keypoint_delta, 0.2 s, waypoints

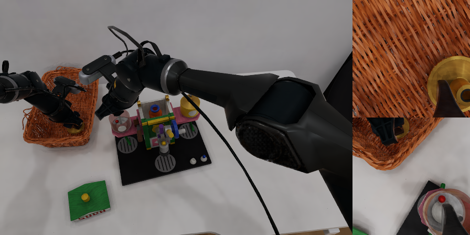R -152 495 410, -38 87 32, 64 0 77, 20. L -332 656 475, 13 97 22, 89 -1 -45, 33. Camera 695, 0 80 60, 100 0 0

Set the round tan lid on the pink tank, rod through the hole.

R500500500503500504497500497 L500500500470500515530500485
